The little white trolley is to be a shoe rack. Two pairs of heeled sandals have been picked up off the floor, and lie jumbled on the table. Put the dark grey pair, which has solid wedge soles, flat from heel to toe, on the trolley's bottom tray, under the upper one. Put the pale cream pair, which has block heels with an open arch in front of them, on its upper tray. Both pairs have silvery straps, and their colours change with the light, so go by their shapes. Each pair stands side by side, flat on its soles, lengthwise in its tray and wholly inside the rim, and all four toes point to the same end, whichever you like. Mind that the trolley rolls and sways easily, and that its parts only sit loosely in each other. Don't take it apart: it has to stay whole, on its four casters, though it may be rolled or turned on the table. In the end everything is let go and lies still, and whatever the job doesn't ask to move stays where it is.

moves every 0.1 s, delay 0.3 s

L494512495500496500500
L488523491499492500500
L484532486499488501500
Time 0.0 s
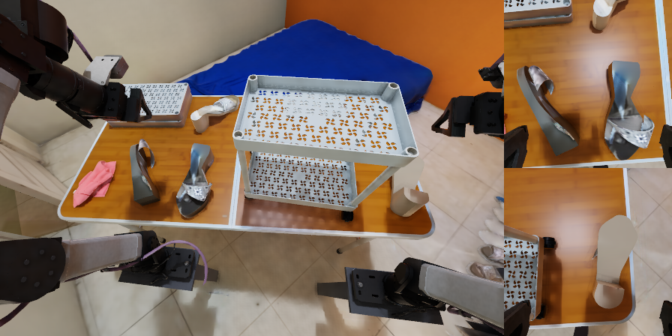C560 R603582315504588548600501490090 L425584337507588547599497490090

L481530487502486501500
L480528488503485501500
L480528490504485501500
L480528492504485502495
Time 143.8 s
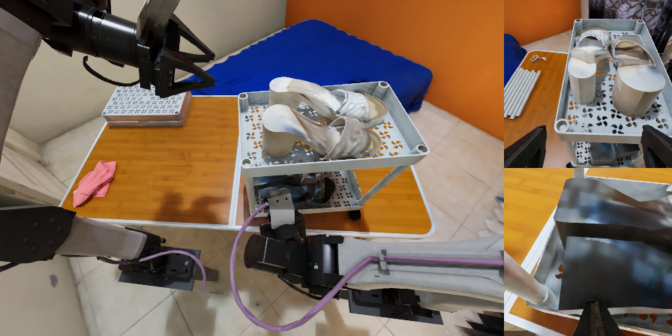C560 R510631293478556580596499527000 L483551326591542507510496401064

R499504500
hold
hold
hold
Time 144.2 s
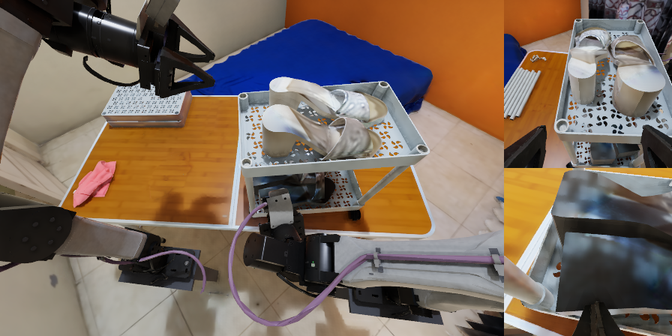C560 R510633293479557579596498527000 L483551326591542507510496401064

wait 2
R500502501
R500504502
R500503505
R500502507
R501501506
R501501504
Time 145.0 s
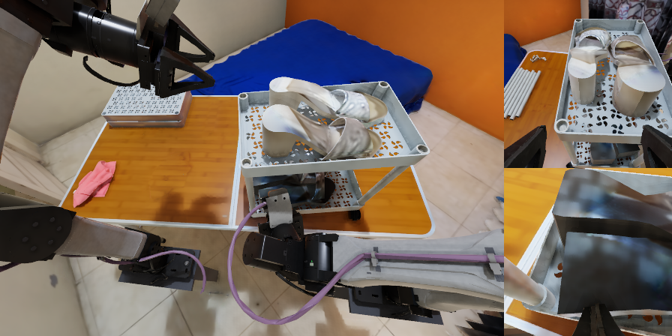C560 R509633294479557579596499527000 L483551326591542507510496401064

R501501502
R502501501
R501501501
R502501501
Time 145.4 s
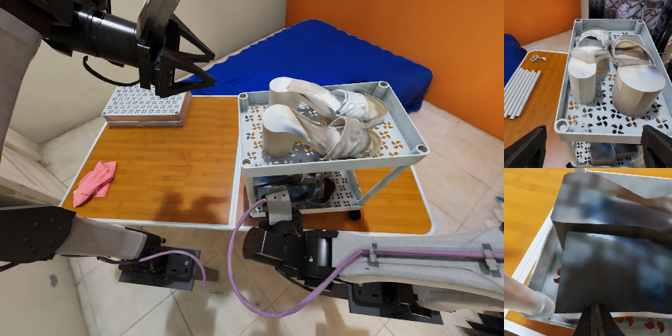C560 R509633295479557579596499527000 L483551326591542507510496401064

R502501501
R502501500
R502502500
R502502500
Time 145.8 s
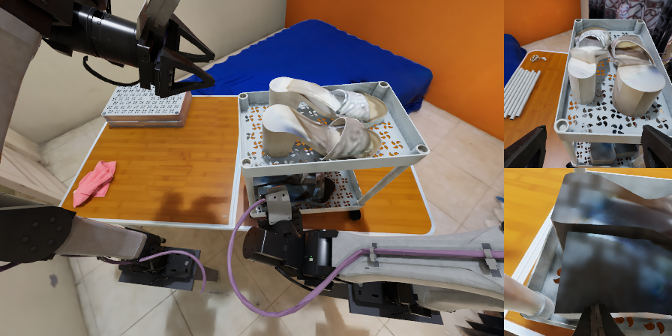C560 R509633295478557579596499527000 L483551326591542507510496401064

R502502500
R502501500
R502502500
R502501500
R502501500
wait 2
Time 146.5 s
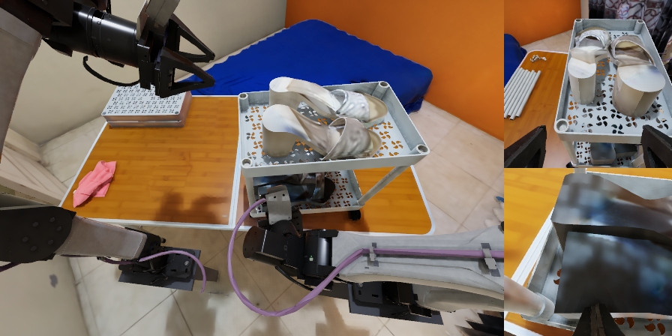C560 R509633295478557579596499527000 L483551326591542507510496401064

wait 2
R504492489
R506484477
R512476470502502500514
R513468466504503503510
R519465469506508504527
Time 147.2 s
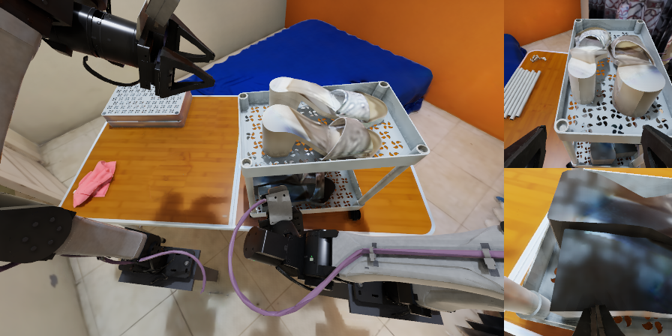C560 R511634294480558579596497527000 L483551326591542507510496401064

R524467472508511504519
R527471476508512503511
R528473481508511503500
R522479490507509502500
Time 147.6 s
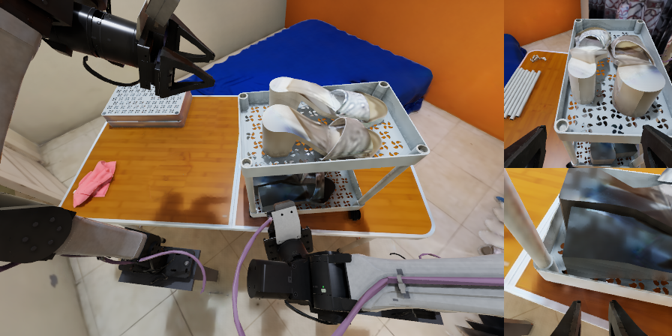C560 R513627282480556581596497526029 L483551326591542507510496401064

R519481492506508502540
R516483492506507502540
R513484491506505501532
R512485492506504501511
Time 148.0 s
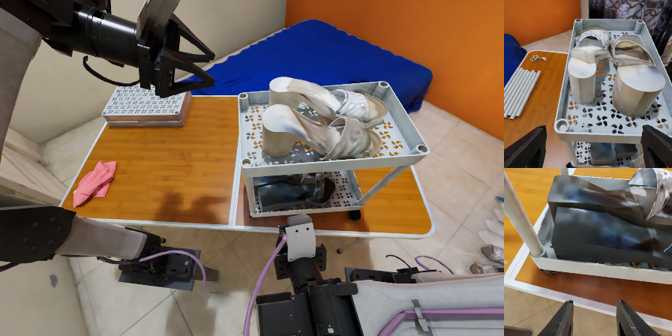C560 R519623276486551585598498518048 L483551326591542507510496401064

R511485494505504500506
R510485494505504500500
R508486494505503500500
R509486494505503500500
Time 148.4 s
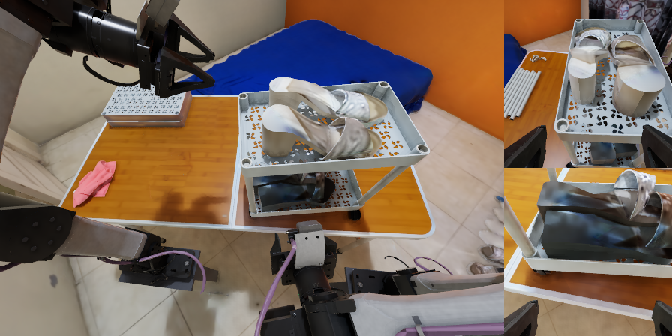C560 R522621273489549587599499514079 L483551326591542507510496401064

R508487495504502500500
R506488497504501499500
R504489499503500499500
R502490500503500499500
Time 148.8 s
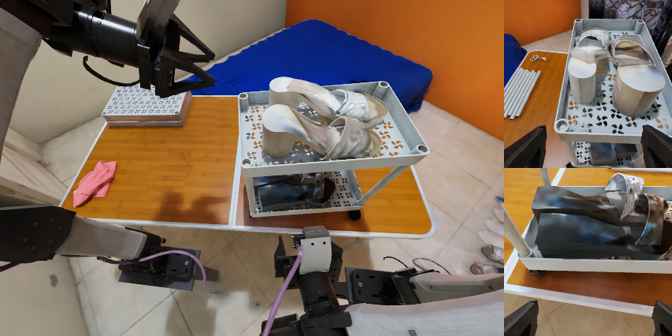C560 R524620271491547588599499510079 L483551326591542507510496401064

R501490499503499499500
R501490499503499499500
R501492499
R501495500
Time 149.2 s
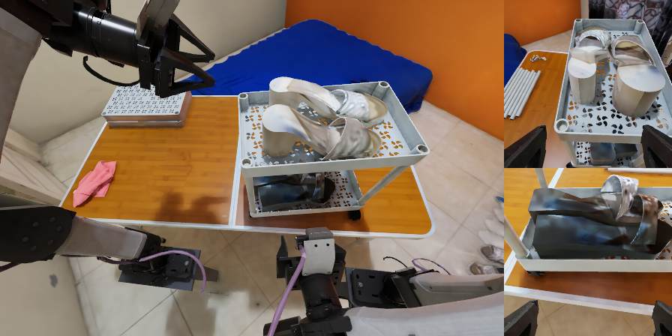C560 R524619271492546588600500509079 L483551326591542507510496401064

R501497501
hold
hold
hold
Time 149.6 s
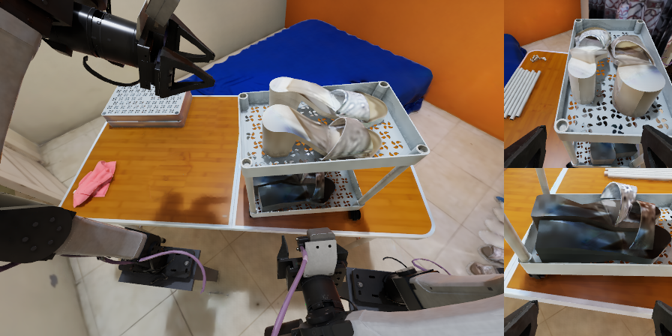C560 R525617271492544589599498510079 L483551326591542507510496401064

hold
hold
hold
hold
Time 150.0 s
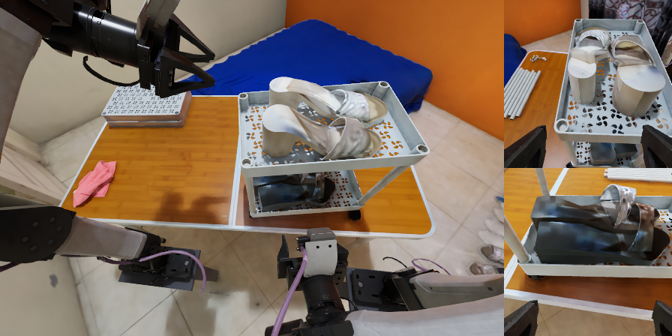C560 R525617271492544589599498510079 L483551326591542507510496401064

hold
hold
hold
hold
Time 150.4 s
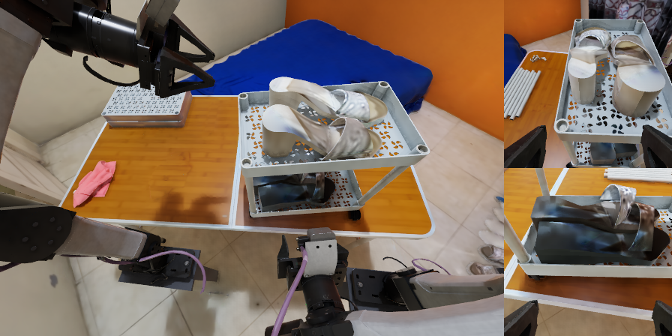C560 R525617271492544589599498510079 L483551326591542507510496401064

hold
hold
hold
hold
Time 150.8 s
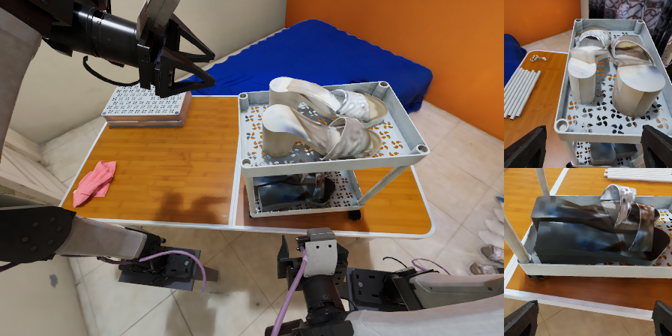C560 R525617271492544589599498510079 L483551326591542507510496401064

done
